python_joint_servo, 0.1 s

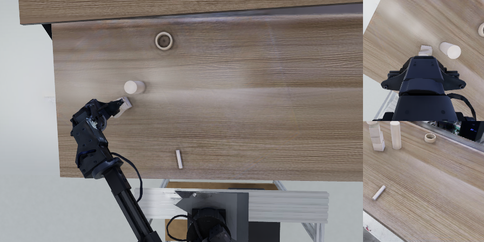R joints 36 12 5 1 63 -1, 296 215 126, 13 9 -99, 59 -81 0, 29. Camera 348 -3 771, -11 9 -99, -1 -100 -9
arm.servo_j([0.627, 0.210, 0.095, 0.017, 1.100, -0.018])
arm.gripper.move(0.029)

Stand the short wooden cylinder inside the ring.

arm.servo_j([0.555, 0.234, -0.034, -0.041, 1.197, 0.001])
arm.gripper.move(0.000)
